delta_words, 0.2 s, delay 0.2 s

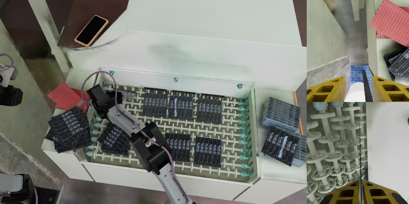R -154 1002 630, 15 66 74, 13 -75 64, 2. L -491 795 501, 6 90 44, 99 1 -15, 29. Camera 1213, 0 86 52, 100 0 0

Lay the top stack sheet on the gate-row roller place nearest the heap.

R right 3 down 43 near 21 tipnear 3 cw 1 tipright 3 open 15 L right 0 tipaway 0 open 1
